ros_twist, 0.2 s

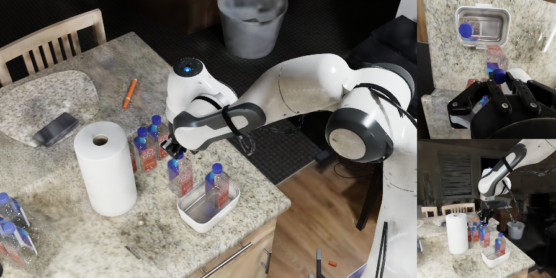R 611 158 246, 15 2 -99, -15 99 0, 30. Camera -168 702 1365, 51 -43 -75, -64 -77 0

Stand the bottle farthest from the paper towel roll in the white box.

twist: {linear: {x: -0.168, y: 0.009, z: -0.011}, angular: {x: 0.02, y: -0.01, z: 0.05}}
gripper: {position: 0.000}
